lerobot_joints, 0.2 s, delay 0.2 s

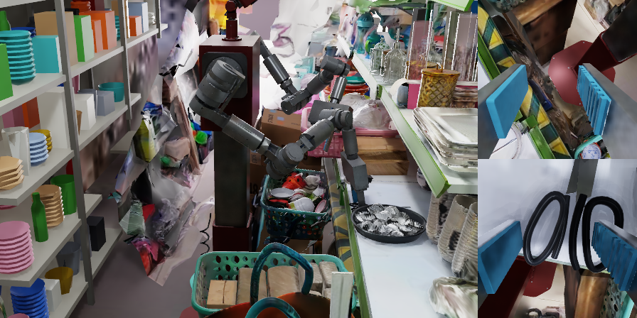R joints 147 -93 30 68 38 -94 -137, 432 -164 19, 20 4 -98, 23 -97 0, 57. L joints -127 -102 133 -94 -52 109 49, 298 38 144, -26 -46 -85, -88 48 1, 41. Torso joints 360. Base. Camera 251 -1893 792, -12 93 -34, 99 13 0
{"right_j1.pos": 146.5, "right_j2.pos": -93.4, "right_j3.pos": 30.2, "right_j4.pos": 68.2, "right_j5.pos": 37.7, "right_j6.pos": -93.8, "right_j7.pos": -136.9, "right_grip.pos": 77, "left_j1.pos": -127.0, "left_j2.pos": -101.9, "left_j3.pos": 133.3, "left_j4.pos": -94.1, "left_j5.pos": -51.8, "left_j6.pos": 109.4, "left_j7.pos": 48.5, "left_grip.pos": 55, "t1.pos": 360.0, "forward.pos": 0.0, "left.pos": 0.0, "turn_left.pos": 0.0}

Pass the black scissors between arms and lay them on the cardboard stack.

{"right_j1.pos": 146.5, "right_j2.pos": -94.0, "right_j3.pos": 30.2, "right_j4.pos": 68.5, "right_j5.pos": 37.7, "right_j6.pos": -94.6, "right_j7.pos": -136.3, "right_grip.pos": 64, "left_j1.pos": -127.0, "left_j2.pos": -101.9, "left_j3.pos": 133.3, "left_j4.pos": -94.1, "left_j5.pos": -51.8, "left_j6.pos": 109.4, "left_j7.pos": 48.5, "left_grip.pos": 54, "t1.pos": 360.0, "forward.pos": 0.0, "left.pos": 0.0, "turn_left.pos": 0.0}
